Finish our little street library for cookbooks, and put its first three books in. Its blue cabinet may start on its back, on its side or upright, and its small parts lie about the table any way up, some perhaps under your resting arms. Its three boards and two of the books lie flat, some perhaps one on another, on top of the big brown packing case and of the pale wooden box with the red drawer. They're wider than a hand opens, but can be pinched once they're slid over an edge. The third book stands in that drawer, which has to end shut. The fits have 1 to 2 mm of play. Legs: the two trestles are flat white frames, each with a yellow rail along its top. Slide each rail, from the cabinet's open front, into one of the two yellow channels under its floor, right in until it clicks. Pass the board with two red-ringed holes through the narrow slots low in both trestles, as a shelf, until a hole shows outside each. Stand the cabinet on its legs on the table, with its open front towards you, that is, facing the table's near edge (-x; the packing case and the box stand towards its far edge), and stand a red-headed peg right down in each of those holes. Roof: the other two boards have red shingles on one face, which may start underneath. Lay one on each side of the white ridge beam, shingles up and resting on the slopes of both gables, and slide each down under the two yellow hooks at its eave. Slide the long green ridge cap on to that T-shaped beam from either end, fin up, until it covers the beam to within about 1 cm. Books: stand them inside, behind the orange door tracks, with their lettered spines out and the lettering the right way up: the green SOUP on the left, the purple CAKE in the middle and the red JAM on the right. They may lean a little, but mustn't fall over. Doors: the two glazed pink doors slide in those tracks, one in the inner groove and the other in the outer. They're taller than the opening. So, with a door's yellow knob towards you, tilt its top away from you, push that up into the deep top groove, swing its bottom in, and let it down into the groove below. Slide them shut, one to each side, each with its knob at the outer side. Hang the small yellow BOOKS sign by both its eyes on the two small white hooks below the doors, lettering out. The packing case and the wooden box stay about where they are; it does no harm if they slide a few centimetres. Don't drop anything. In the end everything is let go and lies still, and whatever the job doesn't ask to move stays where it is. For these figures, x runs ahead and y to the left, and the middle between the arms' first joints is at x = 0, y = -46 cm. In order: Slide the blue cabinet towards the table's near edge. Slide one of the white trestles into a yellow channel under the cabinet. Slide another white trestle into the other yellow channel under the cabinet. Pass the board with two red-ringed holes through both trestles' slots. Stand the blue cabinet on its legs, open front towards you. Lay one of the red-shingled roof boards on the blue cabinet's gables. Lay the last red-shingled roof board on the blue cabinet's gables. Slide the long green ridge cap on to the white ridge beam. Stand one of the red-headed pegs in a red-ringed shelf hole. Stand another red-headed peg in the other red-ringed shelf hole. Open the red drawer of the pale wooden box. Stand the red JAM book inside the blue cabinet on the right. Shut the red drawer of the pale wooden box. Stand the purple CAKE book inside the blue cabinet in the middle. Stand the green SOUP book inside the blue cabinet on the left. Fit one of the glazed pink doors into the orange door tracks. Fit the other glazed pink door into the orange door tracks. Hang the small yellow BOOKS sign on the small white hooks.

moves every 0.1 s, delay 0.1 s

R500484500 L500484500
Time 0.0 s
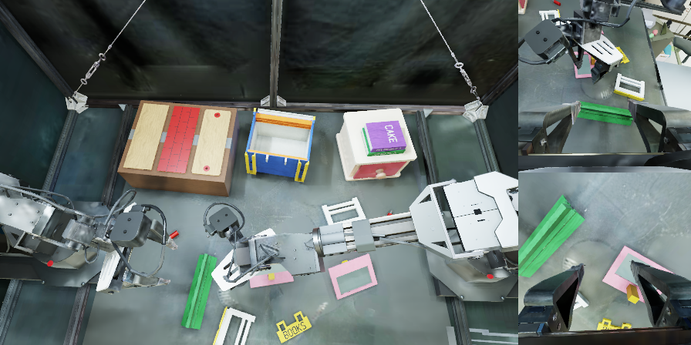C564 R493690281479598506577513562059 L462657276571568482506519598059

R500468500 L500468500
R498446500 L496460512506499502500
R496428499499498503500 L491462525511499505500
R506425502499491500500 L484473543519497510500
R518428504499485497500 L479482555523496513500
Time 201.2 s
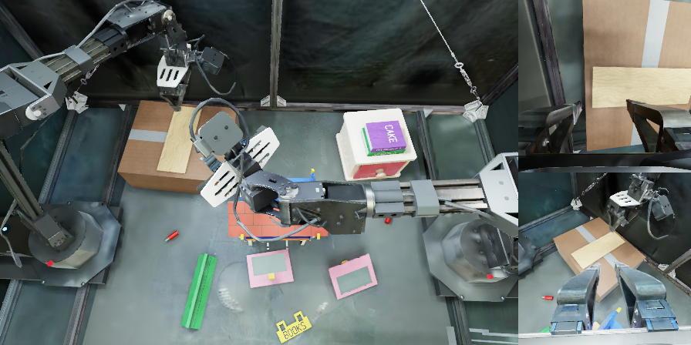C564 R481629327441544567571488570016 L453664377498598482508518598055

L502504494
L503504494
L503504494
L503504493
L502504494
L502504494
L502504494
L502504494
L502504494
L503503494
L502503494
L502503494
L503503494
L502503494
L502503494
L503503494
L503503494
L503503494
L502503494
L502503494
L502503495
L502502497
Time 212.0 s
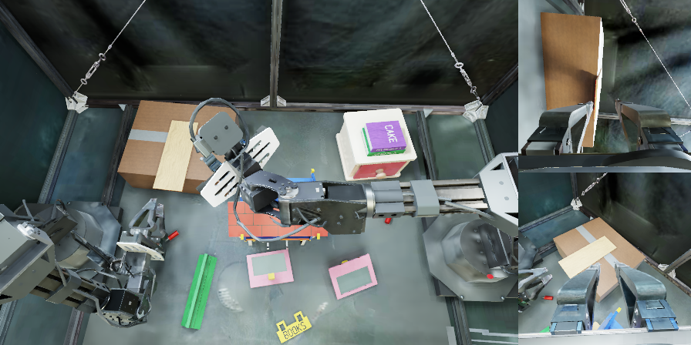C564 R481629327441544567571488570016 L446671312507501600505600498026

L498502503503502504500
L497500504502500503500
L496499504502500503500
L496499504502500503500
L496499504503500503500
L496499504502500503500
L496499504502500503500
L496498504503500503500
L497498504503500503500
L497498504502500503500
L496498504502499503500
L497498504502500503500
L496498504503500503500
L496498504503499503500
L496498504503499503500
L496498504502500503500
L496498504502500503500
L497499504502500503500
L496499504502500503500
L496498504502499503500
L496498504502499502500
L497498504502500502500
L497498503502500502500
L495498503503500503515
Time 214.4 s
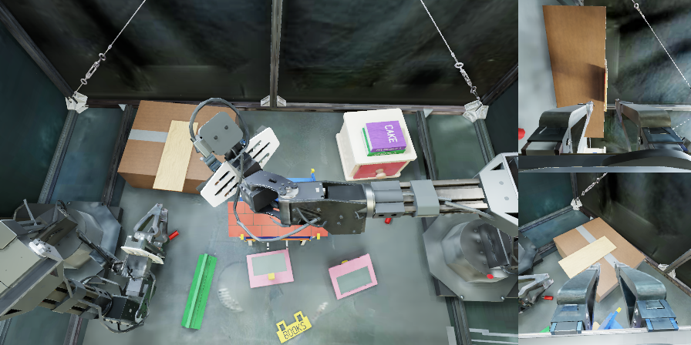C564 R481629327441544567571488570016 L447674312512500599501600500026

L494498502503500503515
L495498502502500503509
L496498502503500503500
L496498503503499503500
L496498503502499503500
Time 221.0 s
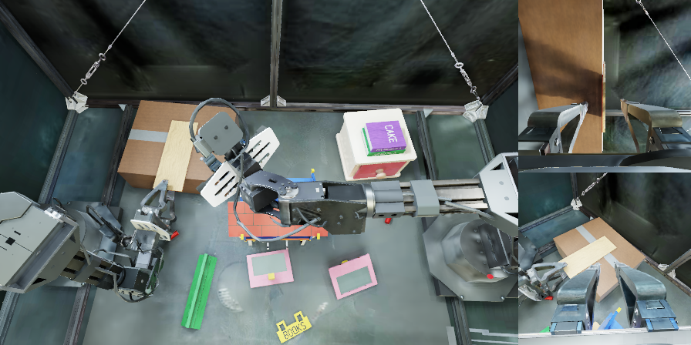C564 R481629327441544567571488570016 L449673325511500599500600500034

L495499504502499503473
L495499504502499503493
L495499504502499503500
L495499504502499503500
L495499504502499503500
L495499504502499503497
L495499504502499503497
L495499504502499503497
L495499504502499503497
L495499504502499503497
L495499504502499503497
L495499504502499503497
L495499504502499503497
L496499503
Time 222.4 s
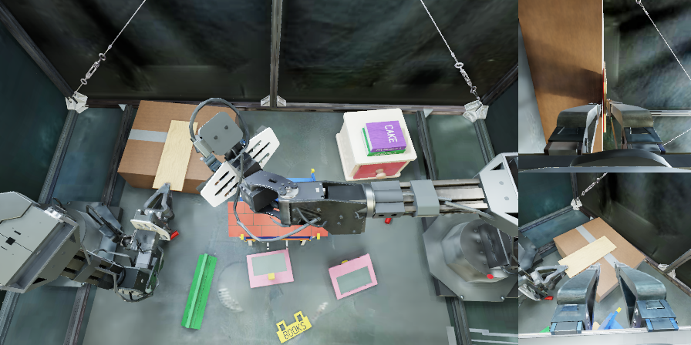C564 R481629327441544567571488570016 L449673325510499599500600501003

L497499503
L498500501
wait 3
R505497509496506501500 L504485504500499502497
R511495519492512501500 L509470506499498502497
R520494529484520502500 L525458520495494498497
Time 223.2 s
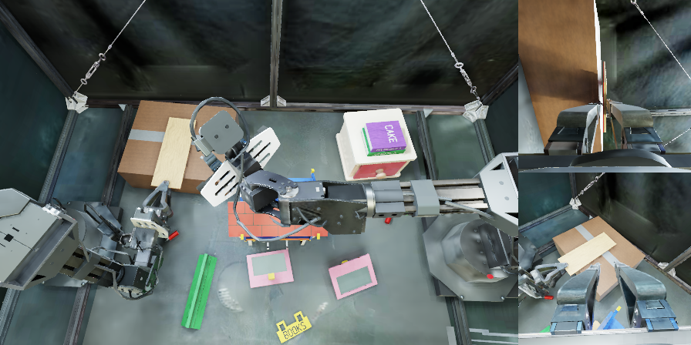C564 R482628328443546568573490568016 L449670327509499600496600502003

R526495537479525502500 L539454531491491493497
R531501535475526502500 L544444540489493482497
R533504528472526502500 L544435541488496472497
R533507518469524503500 L541426536488501464497
R532508512468523503500 L538419532488505460497
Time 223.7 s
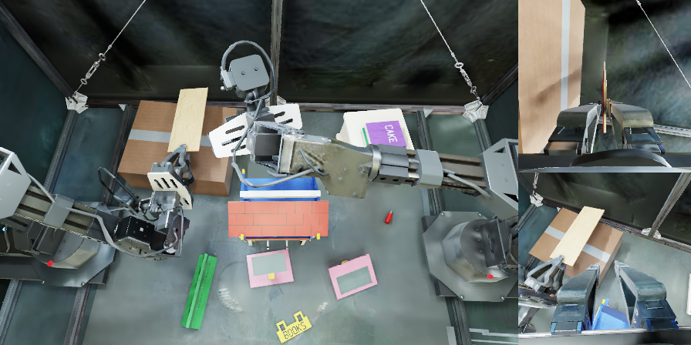C564 R495627340465567565592511537016 L464649340501513599514598487003

R531508505467522504500 L533413525491511458497
R530506500467521504500 L529408521493514458497
R528504493466519504500 L524404513496517459497
R526501489465518505500 L520401508498519460497
R524500485465517505500 L515399499500523462497
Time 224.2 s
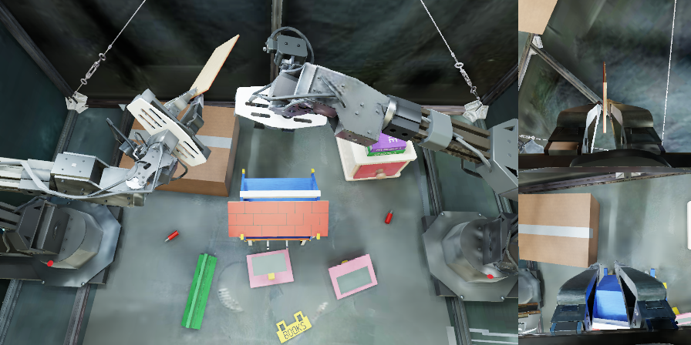C564 R508632339478592534597524496016 L476615350527521594560572466003

R522499483465517504500 L511397493502525464497
R519499480465516503500 L504397482504528466497
R519501479464516501500 L499398474507529468497
R517500479463515500500 L495405460509533471497
R516499480462514499500 L493411449510536474497
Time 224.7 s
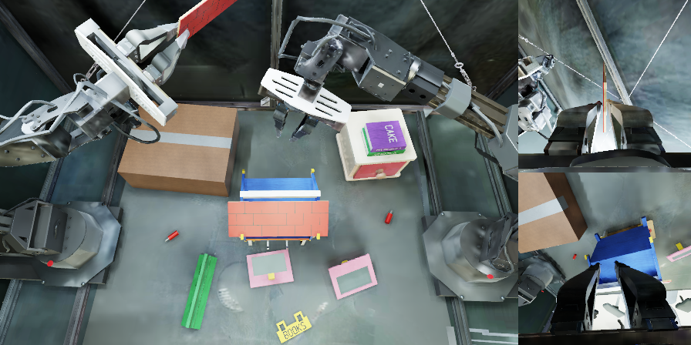C564 R517632331476596489589518458016 L478577344566498575569541440003

R513496483462513499500 L491428434510541479497
R512494484462512498500 L491444425509544483497
R510493488461510497500 L493472419505546488497
R509493492460508497500 L496497418500546493497
R505496496472505498500 L499521424492546500497
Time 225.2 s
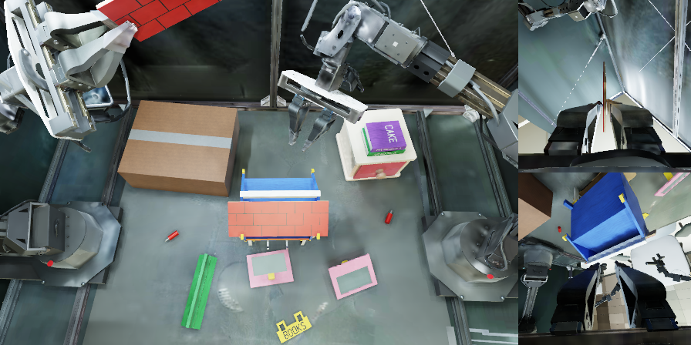C564 R522629324470578445579489440016 L474555315593471522532533411003

R502500499485502499500 L499535431487544504497
R500502499494500499500 L500542446479539507497
R499504498496500499500 L499543455473537508497
R499504499497500499500 L500541469467532509497
R499504499497500499500 L500538479463528510497
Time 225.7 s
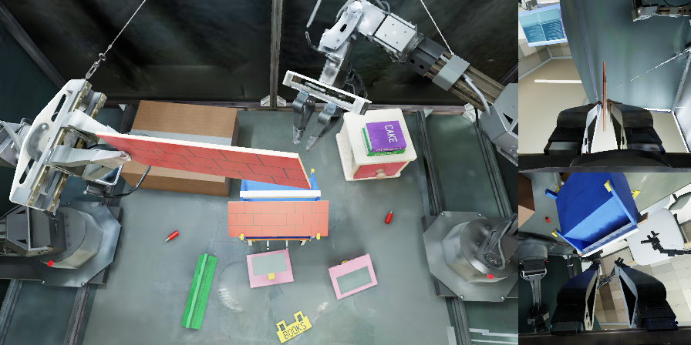C564 R523627324468569435577479440016 L473573290593477472473506404003

R499504500497501499500 L503536490460523511497
R499504500497501499500 L504534496458520512497
R499504499 L507532504457516513497
R499503499 L508530509456513513497
R499503500 L510530515455509514497
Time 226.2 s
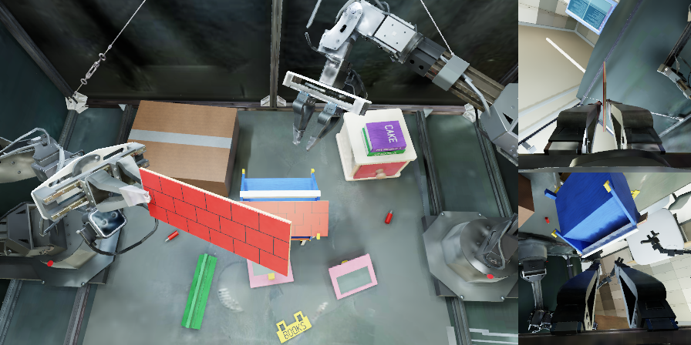C564 R523628324468568434577479440016 L474593287587473459452441435003

R499503499 L511531518455508515497
R499503500 L513532521455506515497
R499503500 L514533524455503515497
R499503500 L516535528455500515497
R500503501 L517537529455499515497
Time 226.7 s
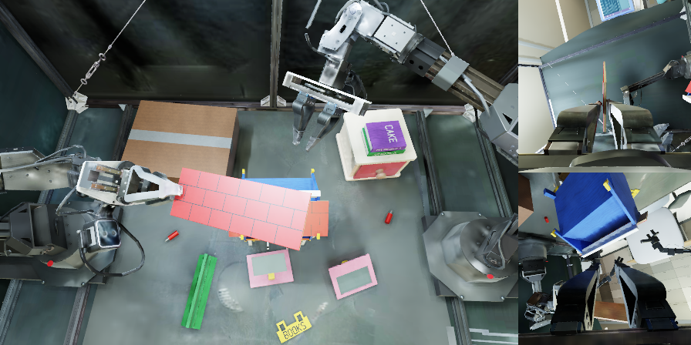C564 R523628324468568434577478440016 L479608294592474470469406484003

R499503500 L518540531455497515497
R499503500 L519542532455496516497
R500503501 L520542533457494515497
R499503500 L521540534460492514497
R499503500 L520531535466491511497
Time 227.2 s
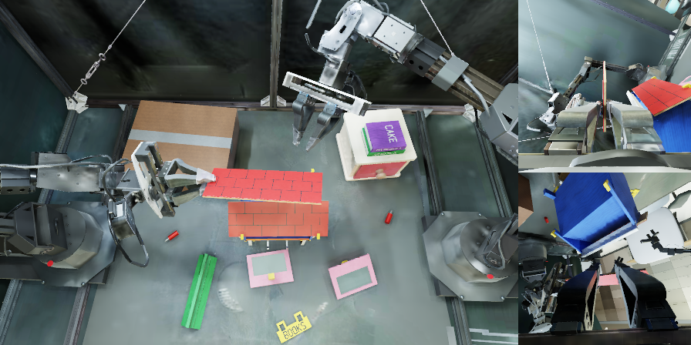C564 R523628324468568434577478440016 L486628307599489490494411545003

R500503501 L520521535472490508497
R499502500 L517509528480492504497
R499502500 L514503520486495501497
R499502500 L508500507492498499497
R499502500 L505499498495501499497
